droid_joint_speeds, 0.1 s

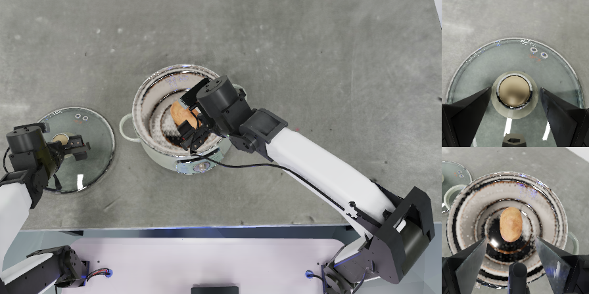R joints 46 94 76 -32 2 0, 322 14 181, 46 45 -77, 70 -72 -1, 68. L joints 10 70 26 -4 -1 -1, 302 359 54, 62 12 -78, 20 -98 1, 66. Camera -12 -36 913, 34 0 -94, 1 -100 0

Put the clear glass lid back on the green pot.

[-0.01, 0.00, -0.02, 0.02, -0.01, 0.00, 0.23, 0.00, 0.00, 0.00, 0.00, 0.00, 0.00, 0.29]
